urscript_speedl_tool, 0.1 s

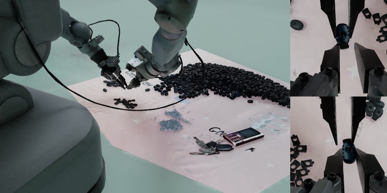R -72 664 1329, -48 69 55, 52 -28 81, 14. L -93 665 1338, 64 75 -18, -54 27 -79, 16. Camera 711, 0 47 88, 100 1 0

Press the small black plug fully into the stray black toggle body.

speedl(in_tool([0.004, 0.002, 0.002, 0.00, 0.00, 0.00]), a=5) # right
rq_move(255) # right
speedl(in_tool([-0.007, -0.001, -0.001, 0.00, 0.00, 0.00]), a=5) # left
rq_move(216) # left
